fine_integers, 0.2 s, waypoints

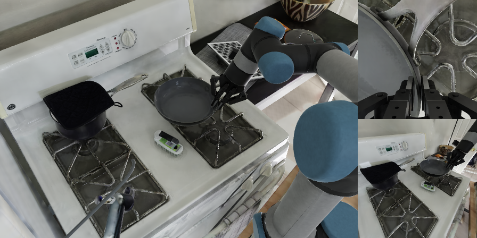R 481 -19 133, 15 42 -89, -76 -53 -38, 8. Camera -31 521 921, 52 -39 -76, -60 -80 1
48143,-1907,13297,-24045,11836,726,777

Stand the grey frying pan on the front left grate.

44010,7634,13793,-22608,14224,-76,7
